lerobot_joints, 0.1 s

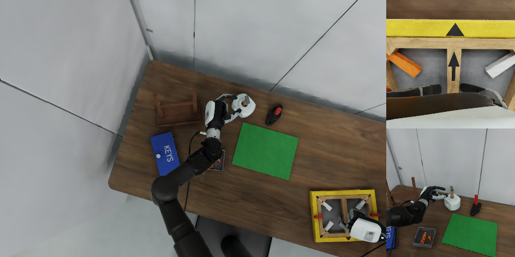R joints -31 -74 66 3 -96 -20 -58, 296 -294 25, 17 5 -98, -31 95 -1, 29, tips -55 128 170, -51 175 167, -38 120 98, -57 127 97, -78 130 93. L joints -49 48 -74 14 -72 -3 45, 604 255 118, 56 -83 -3, 83 55 7, 37, tips 63 122 172, 58 181 164, 42 123 105, 60 125 99, 80 126 100. Camera 303 350 1218, 14 4 -99, 27 -96 0
{"right_j1.pos": -31.5, "right_j2.pos": -74.5, "right_j3.pos": 66.5, "right_j4.pos": 3.4, "right_j5.pos": -96.5, "right_j6.pos": -19.6, "right_j7.pos": -57.7, "right_grip.pos": 30, "right_thumb_x.pos": -54.8, "right_thumb_y.pos": 127.6, "right_thumb_z.pos": 170.1, "right_index_x.pos": -51.0, "right_index_y.pos": 175.5, "right_index_z.pos": 167.0, "right_middle_x.pos": -38.5, "right_middle_y.pos": 120.1, "right_middle_z.pos": 98.3, "right_ring_x.pos": -56.6, "right_ring_y.pos": 127.2, "right_ring_z.pos": 96.9, "right_little_x.pos": -78.3, "right_little_y.pos": 130.2, "right_little_z.pos": 93.5, "left_j1.pos": -49.4, "left_j2.pos": 48.0, "left_j3.pos": -73.9, "left_j4.pos": 13.5, "left_j5.pos": -71.9, "left_j6.pos": -3.2, "left_j7.pos": 44.6, "left_grip.pos": 39, "left_thumb_x.pos": 62.8, "left_thumb_y.pos": 122.4, "left_thumb_z.pos": 172.1, "left_index_x.pos": 58.3, "left_index_y.pos": 181.0, "left_index_z.pos": 164.5, "left_middle_x.pos": 42.3, "left_middle_y.pos": 122.6, "left_middle_z.pos": 105.4, "left_ring_x.pos": 60.5, "left_ring_y.pos": 124.8, "left_ring_z.pos": 99.1, "left_little_x.pos": 80.0, "left_little_y.pos": 126.3, "left_little_z.pos": 100.1}

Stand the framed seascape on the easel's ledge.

{"right_j1.pos": -32.9, "right_j2.pos": -73.7, "right_j3.pos": 70.1, "right_j4.pos": 5.0, "right_j5.pos": -95.5, "right_j6.pos": -16.9, "right_j7.pos": -58.4, "right_grip.pos": 35, "right_thumb_x.pos": -54.7, "right_thumb_y.pos": 128.2, "right_thumb_z.pos": 170.0, "right_index_x.pos": -51.0, "right_index_y.pos": 175.2, "right_index_z.pos": 167.0, "right_middle_x.pos": -38.5, "right_middle_y.pos": 120.1, "right_middle_z.pos": 98.3, "right_ring_x.pos": -56.6, "right_ring_y.pos": 127.2, "right_ring_z.pos": 96.9, "right_little_x.pos": -78.3, "right_little_y.pos": 130.2, "right_little_z.pos": 93.5, "left_j1.pos": -49.4, "left_j2.pos": 48.0, "left_j3.pos": -73.9, "left_j4.pos": 13.5, "left_j5.pos": -71.9, "left_j6.pos": -3.2, "left_j7.pos": 44.6, "left_grip.pos": 43, "left_thumb_x.pos": 62.6, "left_thumb_y.pos": 123.1, "left_thumb_z.pos": 172.0, "left_index_x.pos": 58.2, "left_index_y.pos": 180.8, "left_index_z.pos": 164.4, "left_middle_x.pos": 42.3, "left_middle_y.pos": 122.6, "left_middle_z.pos": 105.3, "left_ring_x.pos": 60.5, "left_ring_y.pos": 124.8, "left_ring_z.pos": 99.1, "left_little_x.pos": 80.0, "left_little_y.pos": 126.3, "left_little_z.pos": 100.1}
